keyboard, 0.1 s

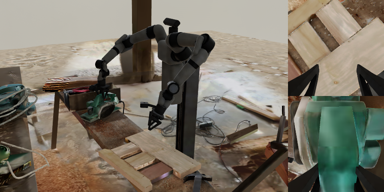R -300 742 2008, -2 100 2, -79 -3 61, 42. L 33 709 1465, -49 87 -8, -1 8 100, 60. Camera 871, 0 34 94, 100 0 0

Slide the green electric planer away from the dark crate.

R> d6 s2 q1 x12 L> a12 r1 w16 e4 l1 z2
